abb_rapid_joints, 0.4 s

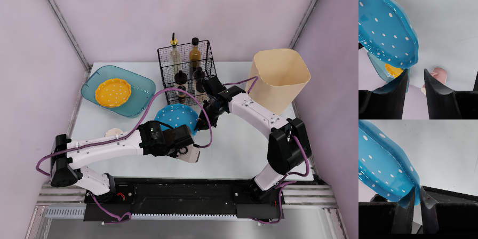R joints 31 92 73 -51 -17 54, 247 -63 139, 14 43 -89, -31 -84 -45, 6. L joints -72 84 74 -64 -22 39, 165 62 179, 44 -14 -89, -84 29 -46, 26. Camera -198 -23 943, 52 4 -86, 1 -100 -4
T_ROB_R: MoveAbsJ [31.4,92.1,72.7,-50.8,-16.7,53.7], vmax, fine, tool0;
T_ROB_R: g_MoveTo 6.4;
T_ROB_L: MoveAbsJ [-72.5,84.5,74.5,-64.4,-21.7,38.9], vmax, fine, tool0;
T_ROB_L: g_MoveTo 25.5;

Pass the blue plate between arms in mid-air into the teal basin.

T_ROB_R: g_MoveTo 0.0;
T_ROB_L: MoveAbsJ [-71.2,85.3,69.2,-56.3,-21.0,41.3], vmax, fine, tool0;
T_ROB_L: g_MoveTo 26.5;
